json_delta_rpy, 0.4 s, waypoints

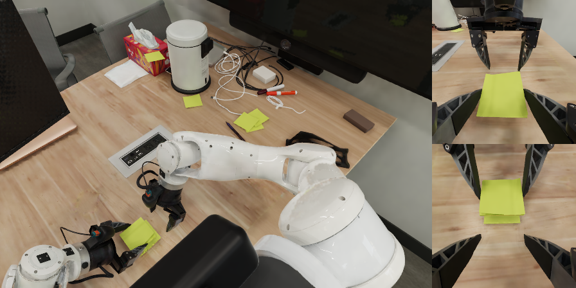R 380 -119 38, 0 41 -91, 100 0 0, 78. L 380 -26 47, 1 -80 -61, -100 0 -1, 74. Camera 9 12 815, 46 -44 -77, -69 -73 0

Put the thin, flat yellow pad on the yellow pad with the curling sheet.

{"right": {"position": {"x": 0.5, "y": -0.1, "z": 0.3}, "rotation": {"roll": 0.0, "pitch": 0.0, "yaw": -0.1}, "grip": 1.00}, "left": {"position": {"x": 0.4, "y": -10.2, "z": -20.4}, "rotation": {"roll": -0.6, "pitch": 0.4, "yaw": 0.3}, "grip": 0.85}}
